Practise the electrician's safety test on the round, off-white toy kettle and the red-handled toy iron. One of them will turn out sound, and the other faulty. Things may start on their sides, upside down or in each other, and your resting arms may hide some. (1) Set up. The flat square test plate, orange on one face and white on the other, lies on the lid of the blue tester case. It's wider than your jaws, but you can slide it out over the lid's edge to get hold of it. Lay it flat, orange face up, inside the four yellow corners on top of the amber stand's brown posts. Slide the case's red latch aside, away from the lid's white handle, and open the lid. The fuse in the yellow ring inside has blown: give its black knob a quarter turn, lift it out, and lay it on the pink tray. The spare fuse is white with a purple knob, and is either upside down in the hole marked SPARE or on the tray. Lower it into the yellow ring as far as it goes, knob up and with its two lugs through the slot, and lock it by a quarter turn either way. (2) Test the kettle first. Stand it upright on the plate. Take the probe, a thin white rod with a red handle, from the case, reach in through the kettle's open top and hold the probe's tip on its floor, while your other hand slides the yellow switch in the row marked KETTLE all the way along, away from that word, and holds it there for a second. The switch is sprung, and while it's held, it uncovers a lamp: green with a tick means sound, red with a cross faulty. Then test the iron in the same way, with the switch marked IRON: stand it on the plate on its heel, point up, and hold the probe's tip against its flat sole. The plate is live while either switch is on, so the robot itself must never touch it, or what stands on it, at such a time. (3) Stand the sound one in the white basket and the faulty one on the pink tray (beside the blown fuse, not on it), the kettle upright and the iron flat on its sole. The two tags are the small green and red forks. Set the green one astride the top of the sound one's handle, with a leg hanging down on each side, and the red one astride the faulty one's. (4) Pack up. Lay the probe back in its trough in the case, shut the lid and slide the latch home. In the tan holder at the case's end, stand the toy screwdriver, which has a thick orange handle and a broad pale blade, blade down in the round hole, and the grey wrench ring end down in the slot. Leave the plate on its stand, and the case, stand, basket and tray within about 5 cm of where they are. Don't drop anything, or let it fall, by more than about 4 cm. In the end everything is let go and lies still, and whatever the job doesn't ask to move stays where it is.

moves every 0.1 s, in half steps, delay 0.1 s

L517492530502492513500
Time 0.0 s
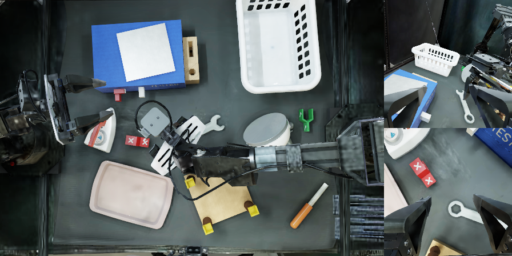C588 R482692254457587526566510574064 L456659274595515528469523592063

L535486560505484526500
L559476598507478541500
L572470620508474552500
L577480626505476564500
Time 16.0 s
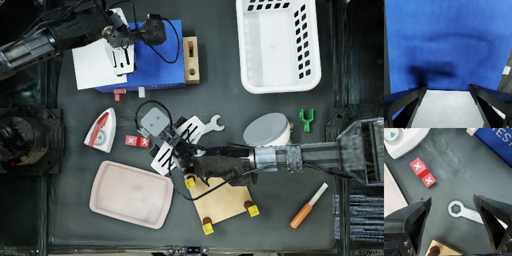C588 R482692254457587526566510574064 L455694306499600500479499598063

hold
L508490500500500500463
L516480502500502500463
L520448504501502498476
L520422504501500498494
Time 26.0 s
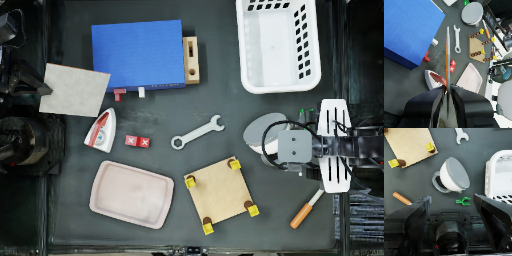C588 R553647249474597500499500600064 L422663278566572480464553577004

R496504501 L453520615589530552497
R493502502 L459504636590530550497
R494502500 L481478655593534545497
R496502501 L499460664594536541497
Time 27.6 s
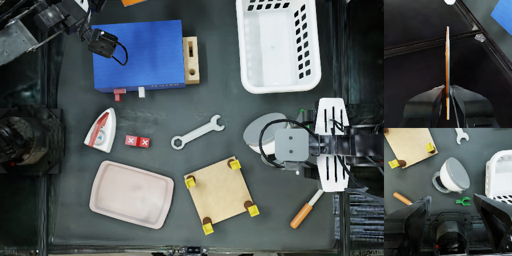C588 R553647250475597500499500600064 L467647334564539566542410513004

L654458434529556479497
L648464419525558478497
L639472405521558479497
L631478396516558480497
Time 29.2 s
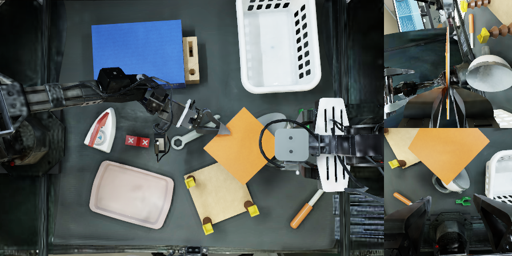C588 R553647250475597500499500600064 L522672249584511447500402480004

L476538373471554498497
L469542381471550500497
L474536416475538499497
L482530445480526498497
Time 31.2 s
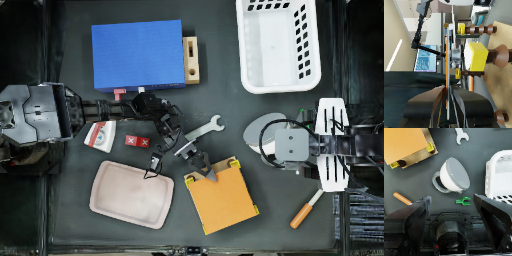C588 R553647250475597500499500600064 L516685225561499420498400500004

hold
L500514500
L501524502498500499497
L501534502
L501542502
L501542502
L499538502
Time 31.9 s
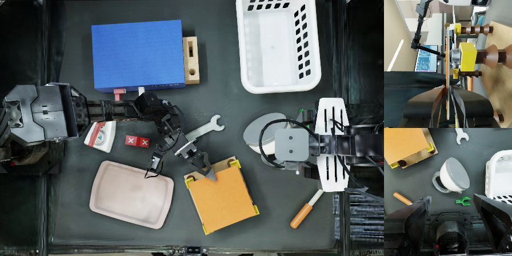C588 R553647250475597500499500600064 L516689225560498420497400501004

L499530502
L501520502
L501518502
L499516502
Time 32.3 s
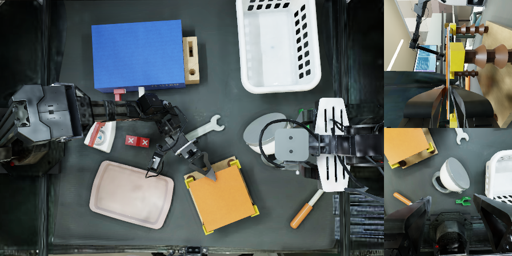C588 R553647250475597500499500600064 L516690225561497420497400501004

L499518502
L499518502
L499512502
L501506502
L499504504
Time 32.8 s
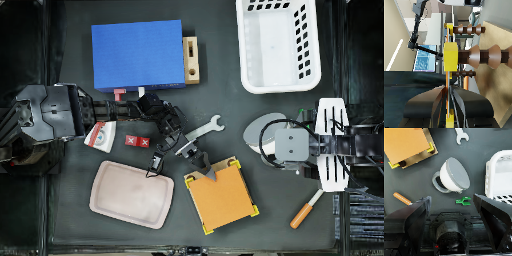C588 R553647250475597500499500600064 L516692225561498420498400501004

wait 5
L500502500500500500519
L500502500500500500519
L500502500500500500514
hold
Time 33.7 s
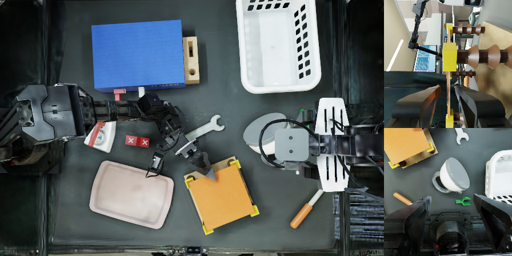C588 R553647250475597500499500600064 L516692225560498420497400501021

hold
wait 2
L483500524
L463502550
L457496556502498501500
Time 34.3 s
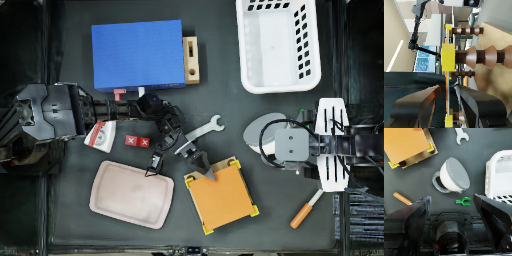C588 R553647250475597500499500600064 L513693228560498420497400501022

L461488551506496502500
L475466516525488501500
L485448485541480501500
L488434476557466506500
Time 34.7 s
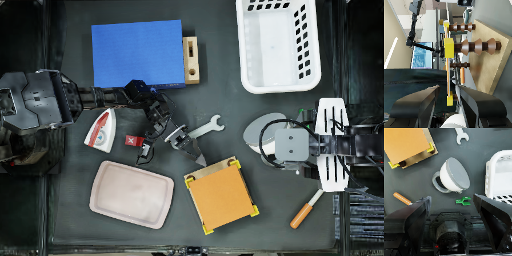C588 R553647250475597500499500600064 L509690234565506424499400491022

L484434475564458510500
L470442504563448514500
L457450534560442517500
L435466569551436525500
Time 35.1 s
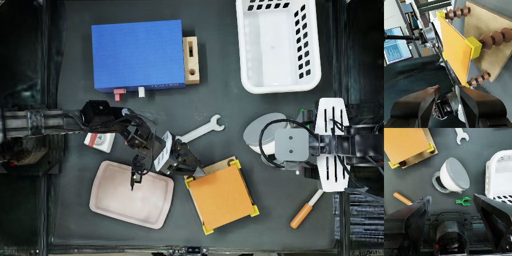C588 R553647250475597500499500600064 L506678234582537457514413452022

L419478587546434530500
L398494602537432538500
L386506609532432542500
L372518605523436550500
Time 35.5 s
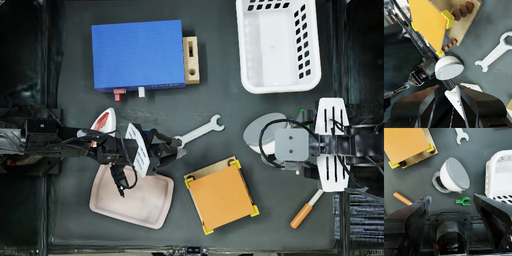C588 R553647250475597500499500600064 L493674249583556499547431445022

L365524601520438554500
L358530591514438560500
L356530584511438563500
L369530573509438563500
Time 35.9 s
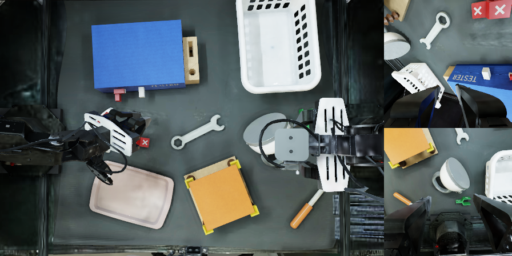C588 R553647250475597500499500600064 L466678269547580537587463469022

L383530567509440563500
L418546556508448552500
L446558549507458541500
L474566532505474526500
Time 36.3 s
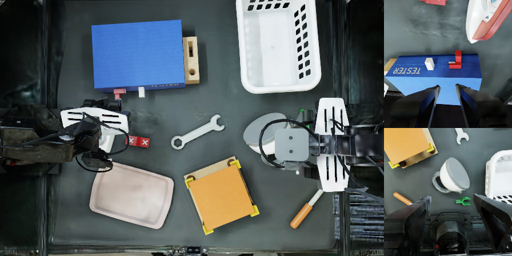C588 R553647250475597500499500600064 L449686278506587549600494498022

L490568522504486516500
L497544512502494507500
L493524510503498505500
L493510509
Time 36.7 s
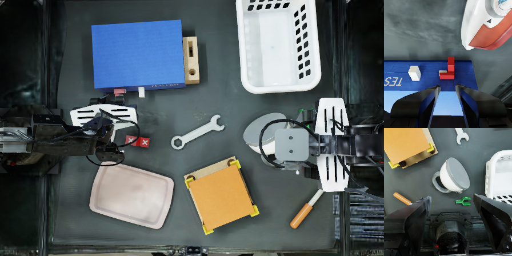C588 R553647250475597500499500600064 L449693280500587549600498505022

L491508508503500505500
L492508506503500505500
L492506506
L494504507
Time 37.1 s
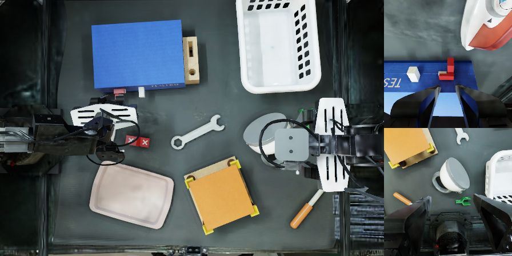C588 R553647250475597500499500600064 L449694281499587550600498504022

L495502505
L498502501
hold
hold
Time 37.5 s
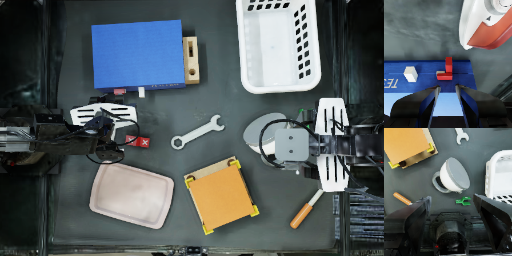C588 R553647250475597500499500600064 L448694281498586550600500505022

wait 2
L498522499500500500514
L494546498499500502514
L497560497500502500508
L495562496
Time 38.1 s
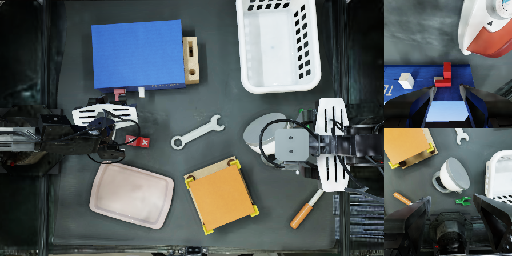C588 R553647250475597500499500600064 L447701281497586550600500506035

L481540495
L462520493
L452504495
L450498492
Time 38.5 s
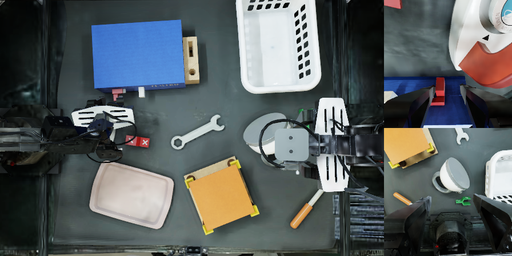C588 R553647250475597500499500600064 L441706281497586550600500506036

L466498495
L487498496
L505498497
L515496498
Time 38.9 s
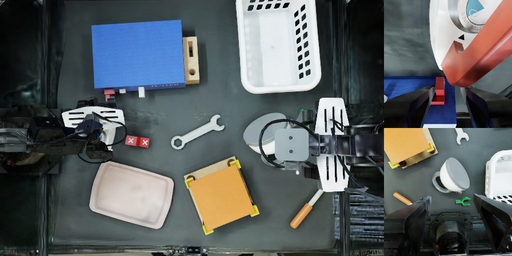C588 R553647250475597500499500600064 L438706281498586551600500505036

L515474498
L513454498
L511440497
L509434496
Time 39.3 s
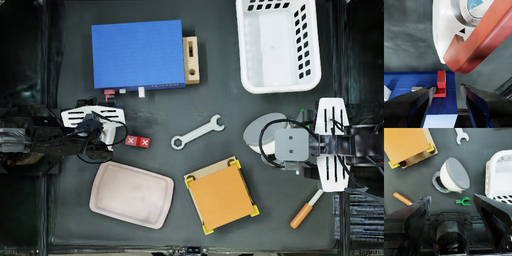C588 R553647250475597500499500600064 L438701281496586551600501505036

L509454496
L509476496
L545488502
L581490506
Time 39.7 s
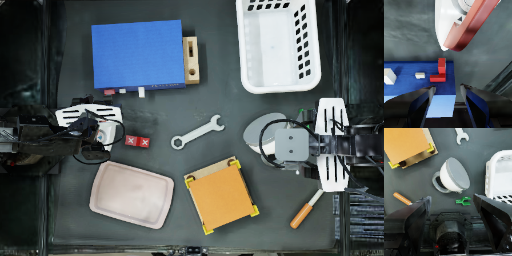C588 R553647250475597500499500600064 L440695281496586551600501506036

L607492512
L617494519
L606494516
L589492515
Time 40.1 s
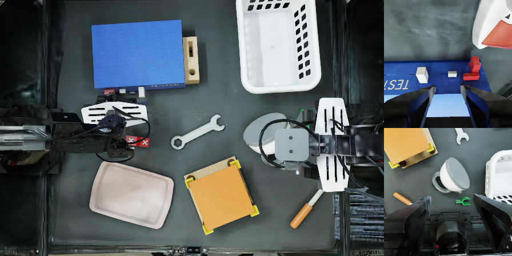C588 R553647250475597500499500600064 L458695283497586551600501505036

L556492510
L527490506
L514490502
L510492501
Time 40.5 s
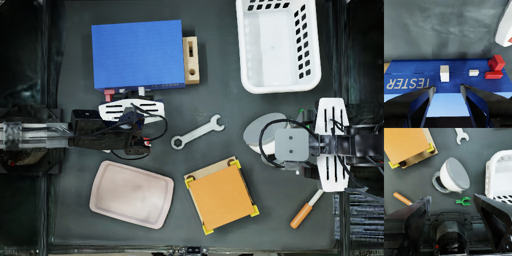C588 R553647250475597500499500600064 L464695284497586551600501505036

L510490503
L508492502
L508494502
L504494501
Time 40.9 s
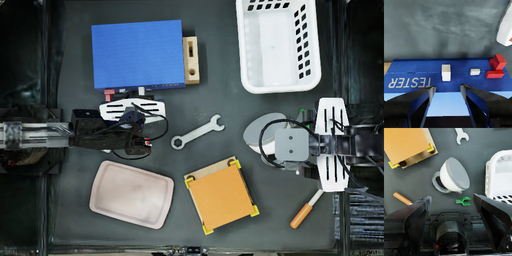C588 R553647250475597500499500600064 L464695284497586551600501505036

L502496501
L502496499
L502496499
hold
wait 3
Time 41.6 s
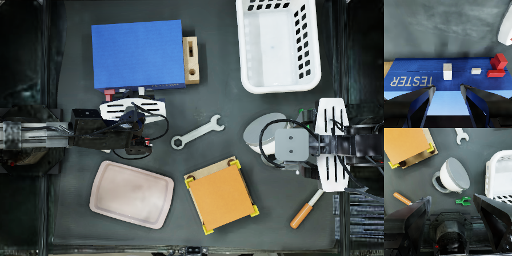C588 R553647250475597500499500600064 L465694284498586551600500505036

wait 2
L500522500
L502544501
L498556501
L491556502
L489538501
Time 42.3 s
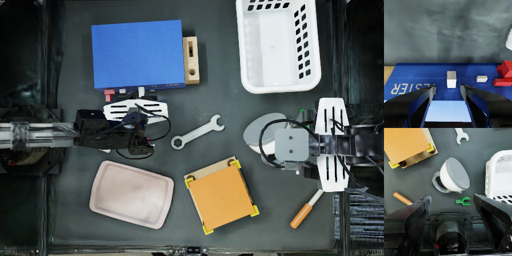C588 R553647250475597500499500600064 L466700284500586550600498504036

L489524503
L489516503
L487514501
L489512501
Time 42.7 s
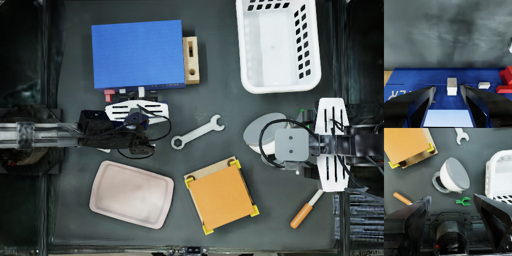C588 R553647250475597500499500600064 L466702284500586550600498504036

L491510502
L495504503
hold
hold
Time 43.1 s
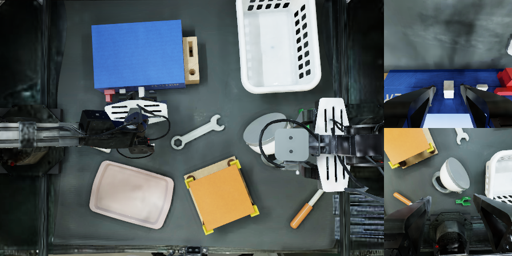C588 R553647250475597500499500600064 L465703284498586550600500504036

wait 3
L500500500500500500494
L500500500498500499494
L500500500500500500488
L500500500500500500488
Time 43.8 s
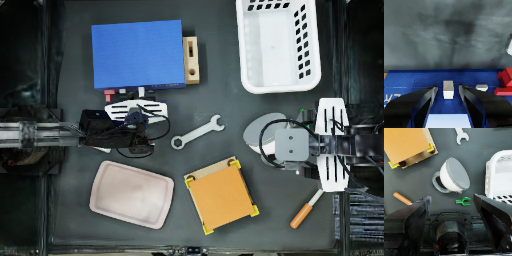C588 R553647250475597500499500600064 L465703285498586550600500505027

L501500498500500500488
L501500498500500500488
L501500498500500500490
L501500498500500500492
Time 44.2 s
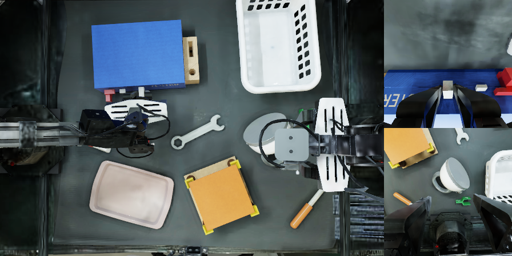C588 R553647250475597500499500600064 L465703285498586550600500505014

L501500498500500500495
L501500498500500500495
L500462506496500499504
L499424512
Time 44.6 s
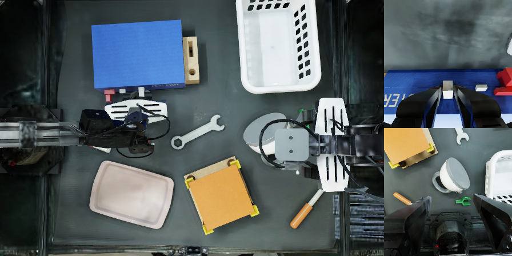C588 R553647250475597500499500600064 L465702285497587550600500505014

L501392525494500498500
L500384537492498498500
L497388553492498498500
L497390563495498496500
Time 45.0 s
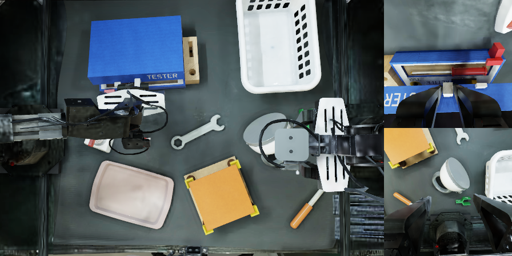C588 R553647250475597500499500600064 L464685289497589545600502504014

L497396578495498496500
L496404586495496495500
L494412600497496495500
L494418609497496495500
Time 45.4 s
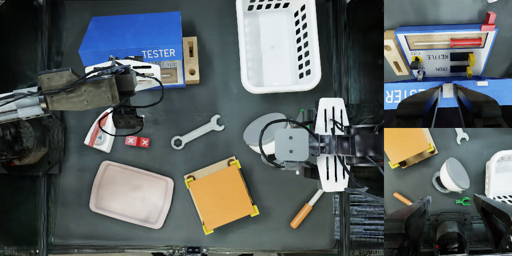C588 R553647250475597500499500600064 L464670302497591541600502504014

L494432615497498495500
L494446615495498496500
L496462615495498496500
L496472615
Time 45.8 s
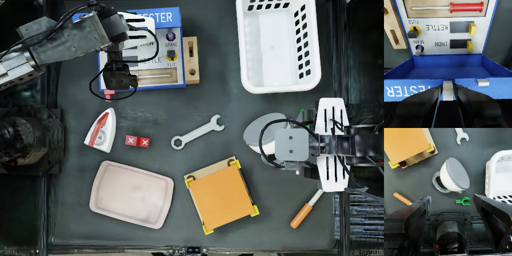C588 R553647250475597500499500600064 L462661321498593537600501505014

L497484599497500497500
L497492584
L500496575497500497500
L500498575
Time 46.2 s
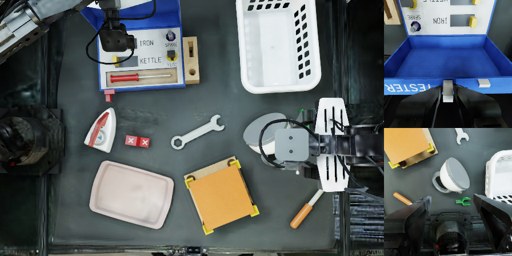C588 R553647250475597500499500600064 L461661335498594535600500505014

L503498549
L501492525
L504490509
L504488507
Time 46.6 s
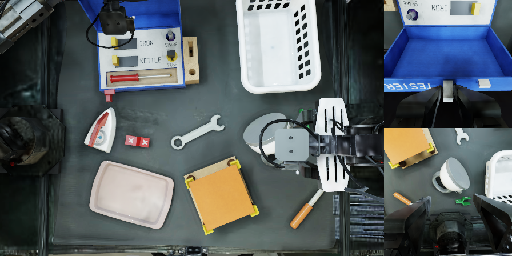C588 R553647250475597500499500600064 L461662341498594534600500506014

L504490507
L502488507
L503490505
L503490503
L503488505
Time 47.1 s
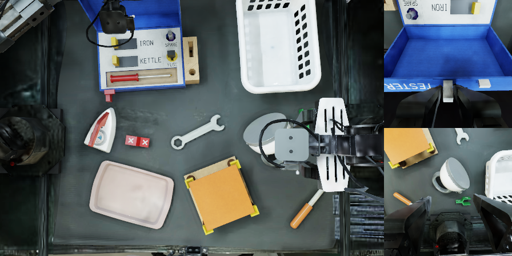C588 R553647250475597500499500600064 L461662342498594534600500506014

L503488505
L501490502
L503490503
L503492503
L503492503
L503492503
L501492502
L501492502
L499492502
L500494500
L498492501
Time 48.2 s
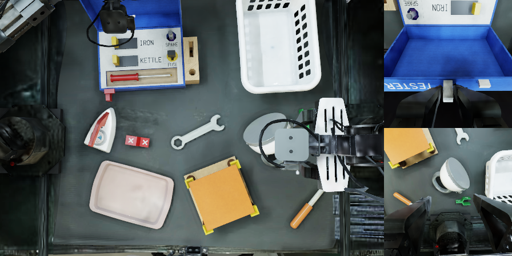C588 R553647250475597500499500600064 L461662342498594534600500505014

L499494502
L498494501
L499494502
L498496501
L498496501
L498496501500500500523
L498496501500500500523
L496516491493500502514
L497532489490500506500
